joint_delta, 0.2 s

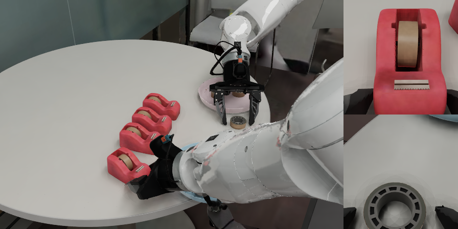R joints -47 -32 8 -93 23 -9 52, 268 -72 10, -22 73 -65, 96 29 0, 58. L joints 32 -24 22 -105 -77 -13 25, 437 207 17, 76 -28 -59, -34 -94 0, 50. Camera 192 712 562, 26 -78 -57, -95 -32 0

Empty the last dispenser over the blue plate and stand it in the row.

L488521498473506515501458
